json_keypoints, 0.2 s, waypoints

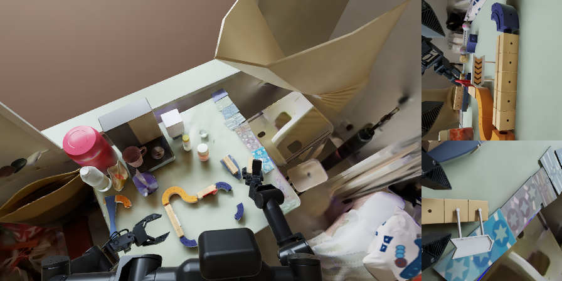R 540 -189 28, 64 -7 -76, -12 -99 -1, 61. L 228 262 142, 43 -79 -44, 87 49 -2, 86. Camera 64 28 1450, 42 1 -91, 0 -100 -1
{"right": {"points": [463.3, -181.1, 120.0, 545.0, -149.1, 28.6, 535.6, -229.6, 28.0]}, "left": {"points": [176.5, 356.4, 194.9, 274.1, 287.6, 140.7, 181.8, 236.0, 143.1]}}

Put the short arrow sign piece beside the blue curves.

{"right": {"points": [468.9, -181.8, 113.6, 550.1, -151.4, 21.9, 541.4, -228.7, 21.6]}, "left": {"points": [176.4, 356.3, 194.9, 274.3, 287.6, 140.8, 181.3, 235.9, 143.1]}}
